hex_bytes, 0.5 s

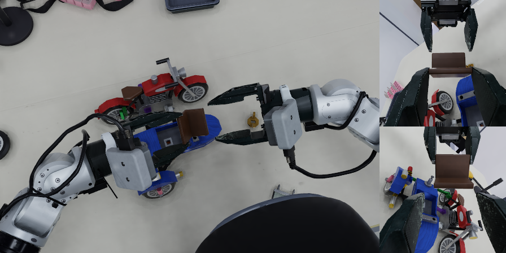R 43 509 195, -97 23 -10, -23 -62 75, 52. L -16 499 175, 89 20 41, 22 61 -76, 42. Camera 684, 0 94 34, 100 0 0

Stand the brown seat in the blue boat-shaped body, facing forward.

4E37A67866FD7BA9175C87D17A47AC71160C5F8A12
